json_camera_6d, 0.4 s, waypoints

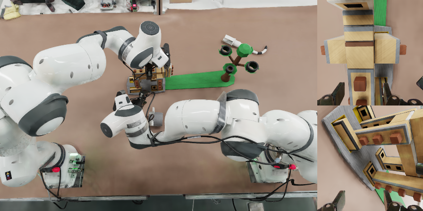R -64 -45 1026, 40 -40 82, 32 -78 -54, 60. L -59 -177 1013, -10 32 94, 8 95 -31, 59. Camera 1032, -1 -35 -94
{"right": {"position": [-0.064, -0.045, 1.026], "rotation": [-0.857, -0.483, 0.180, 0.324, -0.777, -0.540], "gripper": 0.060}, "left": {"position": [-0.059, -0.177, 1.013], "rotation": [0.991, -0.046, 0.125, 0.083, 0.947, -0.311], "gripper": 0.059}}

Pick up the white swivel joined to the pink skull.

{"right": {"position": [-0.064, -0.044, 1.026], "rotation": [-0.857, -0.482, 0.180, 0.324, -0.777, -0.540], "gripper": 0.060}, "left": {"position": [-0.057, -0.188, 0.982], "rotation": [0.991, -0.050, 0.123, 0.086, 0.948, -0.307], "gripper": 0.059}}
